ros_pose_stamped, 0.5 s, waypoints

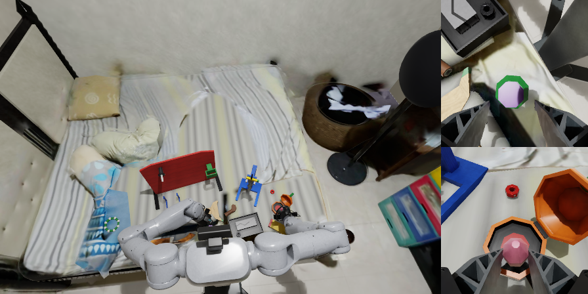R 308 -422 89, 67 -3 -74, 1 -100 4, 21. L 243 54 140, -15 -28 -95, -87 49 -1, 44. Camera -106 -20 1524, 55 -4 -84, -10 -99 -2
right_pose: {position: {x: 0.3076, y: -0.4217, z: 0.0888}, orientation: {x: 0.934, y: 0.010, z: 0.358, w: 0.018}}
right_gripper: {position: 0.0213}
left_pose: {position: {x: 0.2432, y: 0.0544, z: 0.1398}, orientation: {x: 0.497, y: -0.853, z: 0.086, w: 0.137}}
left_gripper: {position: 0.0439}

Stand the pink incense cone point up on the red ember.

right_pose: {position: {x: 0.3260, y: -0.4195, z: 0.0761}, orientation: {x: 0.934, y: 0.010, z: 0.358, w: 0.002}}
right_gripper: {position: 0.0000}
left_pose: {position: {x: 0.2431, y: 0.0545, z: 0.1398}, orientation: {x: 0.497, y: -0.852, z: 0.086, w: 0.137}}
left_gripper: {position: 0.0445}
